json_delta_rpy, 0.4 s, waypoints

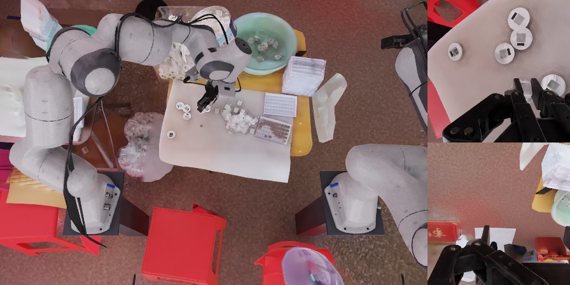R 352 -524 396, 48 2 -88, -3 100 1, 87. L 319 76 64, -17 42 -89, 75 -53 -40, 17. Camera -265 11 1217, 36 2 -93, 0 -100 -2

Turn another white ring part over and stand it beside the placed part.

{"left": {"position": {"x": -49.6, "y": -4.4, "z": 3.4}, "rotation": {"roll": -22.9, "pitch": 14.5, "yaw": -13.7}, "grip": 0.00}}
